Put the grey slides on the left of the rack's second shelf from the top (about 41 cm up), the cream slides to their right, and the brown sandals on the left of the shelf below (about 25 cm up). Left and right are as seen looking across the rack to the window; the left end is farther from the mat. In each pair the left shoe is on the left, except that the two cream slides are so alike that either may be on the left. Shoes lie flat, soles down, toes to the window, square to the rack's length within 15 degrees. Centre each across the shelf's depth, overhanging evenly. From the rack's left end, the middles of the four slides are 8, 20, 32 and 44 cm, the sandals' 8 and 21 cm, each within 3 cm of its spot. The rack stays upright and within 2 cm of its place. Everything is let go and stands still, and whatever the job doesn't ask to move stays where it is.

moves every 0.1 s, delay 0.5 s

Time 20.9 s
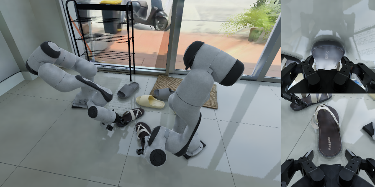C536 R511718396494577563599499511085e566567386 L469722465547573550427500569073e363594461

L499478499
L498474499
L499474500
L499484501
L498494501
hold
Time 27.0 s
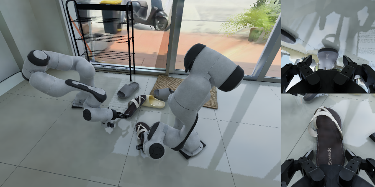C536 R510721407493577564599499513085e565569382 L470716473560555558422525558085e345608464

hold
R499500503 L506501506
R498499505 L512503513499500499500
R498499507499499499500 L517504518
R499499507 L515504517500500499500
R500500507 L510501513
R500501505 L508499511
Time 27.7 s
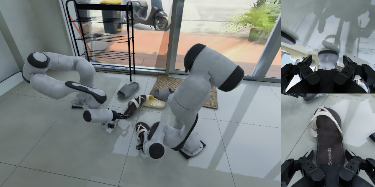C536 R510721407492577564599499513085e565569383 L471717474561555558422526557085e346611462

R500501504 L507499512
R499501505 L507499512
R500502505 L506500508
R499502504 L505501507
R500503503 L504501506
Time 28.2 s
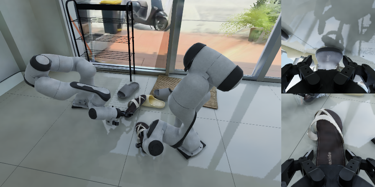C536 R509721410492577563599498514085e565569383 L478717482561554558422528557085e350613458

R500503502 L504501506
R500502502500500500460 L503501503500501500460
R500501501500500500460e495498503 L501501501500501500460
R500500500500500500460e495498504 L501501501500500500460
R500500502499500500460 L501501501500500500460
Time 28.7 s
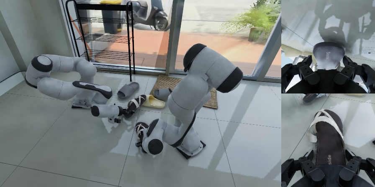C536 R509722412492577563599498514085e564569382 L481717486561554558422528557085e352613456

R500500501499500500460 L501501501500500500460
R500500501500500500460 L500501501500500500460
R500496501 L500497500
R500492501 L500493500
R501485501 L500484500
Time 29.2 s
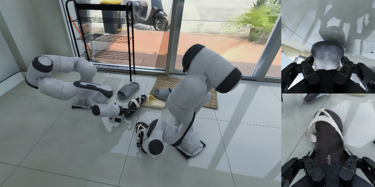C536 R509722413492577563599499514074e563569382 L481717487562554557423528557072e353614456

R502480499 L499478500
R502476499 L498475500
R501475499 L498475501
R501485500 L499484501
R501494500 L499494500
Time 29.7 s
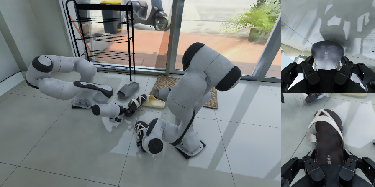C536 R509720413491577563599499515074e564567387 L482715487562554557423528557072e352612457

hold
hold
hold
hold
hold
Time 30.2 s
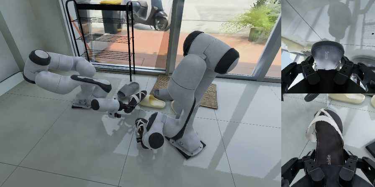C536 R509711413492577563599499515074e567561400 L481706487562554557423528557072e349608461

R494498505500504500490 L497491507500497503490
R488497511501507500490 L494482514500495506490
R483496516502509500490 L491475520499493509490
R483496516501510500490 L491473521499492508490
R488497513501508501490 L493478517500494506490
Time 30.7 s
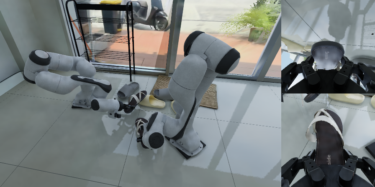C536 R509711413492577563599499515074e566561400 L481706487562554557423528557072e349606462

R489497513501506500490 L493478515500495506490
R489498514501507500490e484500507 L491477519499494506490
R486497517501508500490e483500507 L491474523499492507490
R485497517500508500490 L491475521498493506490
R487498517500508500490 L491474521498493506490
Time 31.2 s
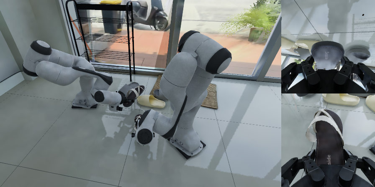C536 R502709421501576565600500498074e559561401 L478695496547561564414518547072e351596468

R488499517500508500490 L490474522498494505490
R487500518500507500490 L490474522499494504490
R488502518500507500490 L490475521499495504490
R489503517500507500490 L489475521498495505490
R489505516500507500490 L488475522498495504490
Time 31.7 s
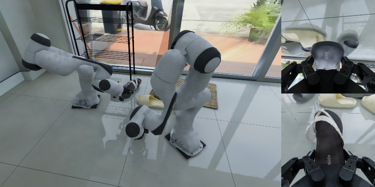C536 R495708430512576564598500482074e552562401 L474681509530567568406509533072e348590475

R490506515500506500490 L487475522498495503490
R490506515500506499490 L487475521498495503490
R491507513500505500490 L486476520498496503490
R492507512499504500490 L486476521498496503490
R494508511500504500490 L486477520498496503490
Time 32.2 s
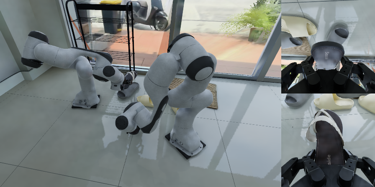C536 R490709439519576562595500470074e546565396 L469669519519570569403503523072e344590480

R495508510500504500490 L484477521497496503490
R493508508500503500490 L484477521497496503490
R495508507500503500490 L484477521497497502490
R496507508 L483478521498497502490
R495506507500502500490 L481479521497497502490
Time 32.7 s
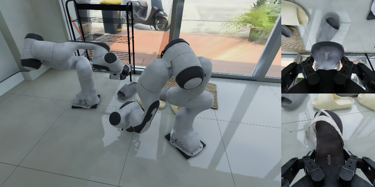C536 R487713446526576559592499461074e539570391 L462657530509573567401499514072e338594482

R496506506499502500490 L481480522497497502490
R496506506499502500490 L481481521497498501490
R496507507500503500490 L480482522498498501490
R498505504 L486489514
R497504503 L486490514498499501490
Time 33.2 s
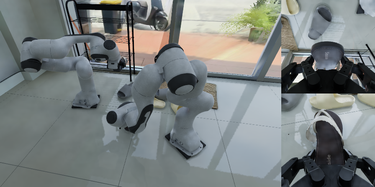C536 R484716450529576558590499457074e532574389 L453645542501577564400495507072e334599482

R497504503499501500490 L482489517497498501490
R497506505499502500490 L476485524496498501490
R496505506 L476485523497499500490e494508502
R498505502 L476489522497499500490e493507505
R499505499 L475491521497499500490
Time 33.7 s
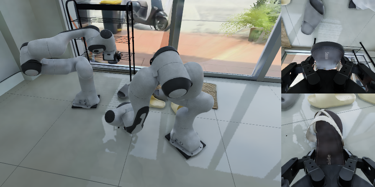C536 R483719453531576557589499454074e528577389 L445638551498579561400494503072e332604480

R500504500500501500514 L475493521497499501490
R499502501500501501511 L474494523497499501490
R500501501500501500511 L474496524496499500490e497506500
R500501500500500500505 L473497523496500499490e494507504
L474499521496501500490
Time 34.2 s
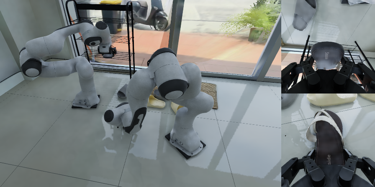C536 R482721454532577556588498452074e525579389 L432631563495583555400494500072e330608480

L474501521497501500490
L473503522497500500490
L473505522497500499490
L474508522497501499490
L475509521497501499490
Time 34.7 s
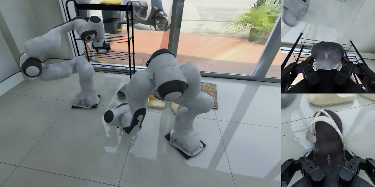C536 R482722455532577555587498452085e525579389 L418630575494587550400494498072e329612479

L475510521497501499490
L475510521498502499490
L476512522
L477513523500502499490
L478513524501502498490
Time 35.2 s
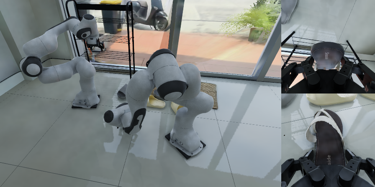C536 R482722455532577555587498452085e524579389 L403634587494590543400494498072e330615476

L479512525502502498490
L480511527504503499490e508494494
L481511528505503499490e509490494
L481512529506503499490
L483512528506503499490
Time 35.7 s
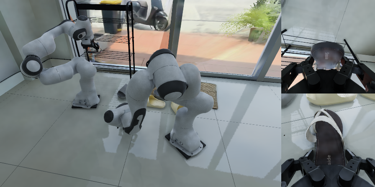C536 R482722455532577555587498452085e524579389 L391639598497591542400496500072e331616474

L486513528506504498490
L486513528507504499490
L486513526507503499490e499493505
L489513522507503499490e500492504
L490511518506503499490
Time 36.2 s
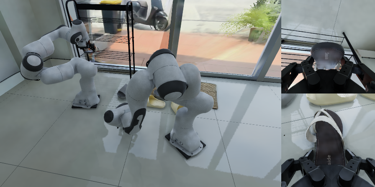C536 R482722455532577555587498452085e524579389 L381645612501587550400498504072e333614473

L490510516505502499490
L492509514504502499490
L494509513504502500490
L495508511504502500490
L496507509503502500490
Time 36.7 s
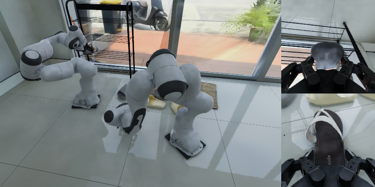C536 R482722455532577555587498452085e524579389 L374652624505580560400500509072e331613476

L498504505
L498504505501501500490
L498504505502501500490
L499504504
L499504504
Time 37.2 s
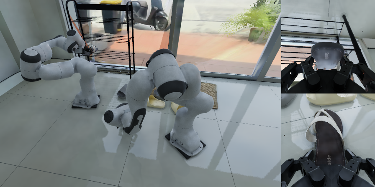C536 R482722455532577555587498452085e524579389 L370656630508576565401500512072e329614478

L498503504502501500490
L499505504
L500506501
L501504500499500500514
L502503500499500500512
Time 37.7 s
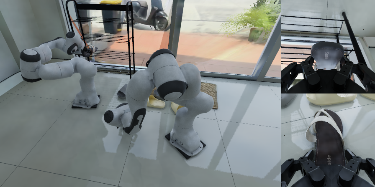C536 R482722455532577555587498452085e524579389 L369657632508574566401500513072e328615479

L501502500499500500512
L501501500500500500506
hold
hold
hold
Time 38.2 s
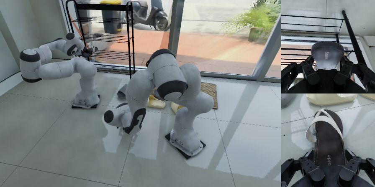C536 R482722455532577555587498452085e524579389 L369659633509573568401500513078e328616479

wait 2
L500492492
L499484485
L496476477499500500500
L495476474
L496475474497500498500
L497476474495500497500e523506476
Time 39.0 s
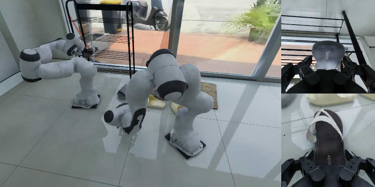C536 R482722455532577555587498452085e524579389 L369659632509573568401500513084e329616477

L496473469494499497500e527504476
L495470464494498497500
L498471459494497498500
L502474459494497498500e532510477
L505478464494495500500e535495480
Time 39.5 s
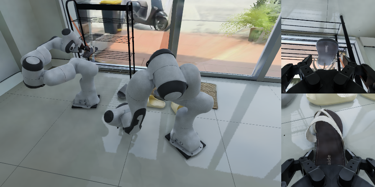C536 R482722455532577555587498452085e524579389 L367646620511575565401503512084e338622465

L505481467494493502500
L507484469493492502500
L512484470493491501500e523495491
L514483470493490502500e527489491
L514485469492488503500
